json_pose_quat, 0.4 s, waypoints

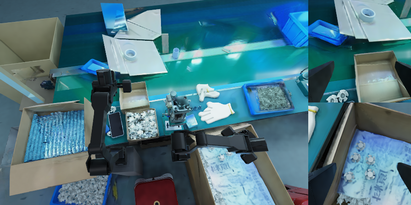R 31 -485 123, 25 -46 -85, -88 -47 0, 86. L 355 158 288, 77 -1 -64, -3 -100 -2, 86. Camera -123 -30 966, 46 -2 -89, -6 -100 -1
{"right": {"position": [0.031, -0.485, 0.123], "rotation": [0.138, 0.825, -0.496, 0.232], "gripper": 0.086}, "left": {"position": [0.355, 0.158, 0.288], "rotation": [0.002, -0.906, 0.016, -0.424], "gripper": 0.086}}

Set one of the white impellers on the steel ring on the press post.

{"right": {"position": [-0.007, -0.476, 0.106], "rotation": [0.138, 0.804, -0.533, 0.225]}, "left": {"position": [0.355, 0.157, 0.288]}}
